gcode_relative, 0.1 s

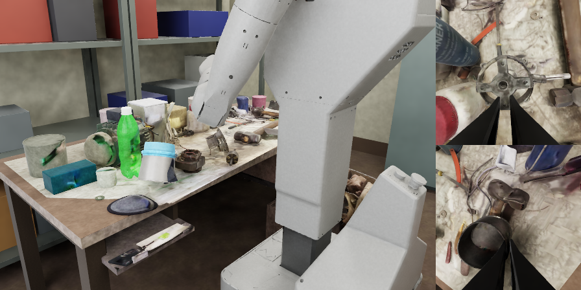R 524 -575 87, 33 36 -88, 51 -85 -15, 7. L 533 -168 113, 13 -39 -91, -98 7 -17, 15. Camera -489 942 463, 65 -69 -32, -73 -69 0

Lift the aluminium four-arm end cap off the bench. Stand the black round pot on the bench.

T1 G91 G1 X0.2 Y9.3 Z-0.3 A0.2 B-0.1 C0.8 S0.0
T2 G91 G1 X-2.4 Y1.2 Z3.8 A-0.5 B-0.5 C0.3 S0.0
